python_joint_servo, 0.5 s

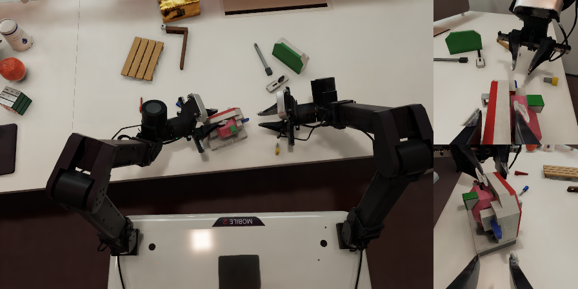R joints 10 109 51 0 -68 -58, 327 -84 65, 2 95 -32, 100 -2 1, 27. L joints -20 98 32 45 47 18, 321 52 96, 33 -91 -25, -94 -35 2, 34. Camera -36 55 902, 33 0 -95, -3 -100 -1
right.servo_j([0.177, 1.910, 0.894, 0.008, -1.194, -1.016])
right.gripper.move(0.027)
left.servo_j([-0.348, 1.710, 0.560, 0.783, 0.823, 0.314])
left.gripper.move(0.034)

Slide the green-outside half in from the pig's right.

right.gripper.move(0.028)
left.servo_j([-0.296, 1.643, 0.524, 0.726, 0.873, 0.353])
left.gripper.move(0.035)
